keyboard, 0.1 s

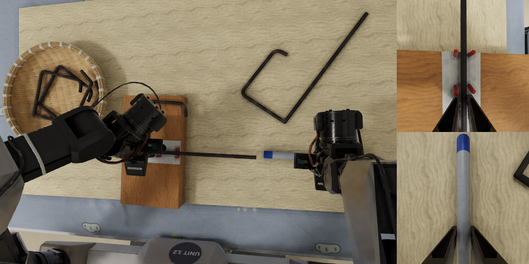R 120 707 -63, 0 100 -1, 3 1 100, 18. L -264 659 -53, 0 98 -19, -3 -19 -98, 8. Camera 736, -22 98 -1, 98 22 0

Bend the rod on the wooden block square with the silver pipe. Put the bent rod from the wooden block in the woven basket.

R> r14 s3 x18 L> d1 r2 w1 x8
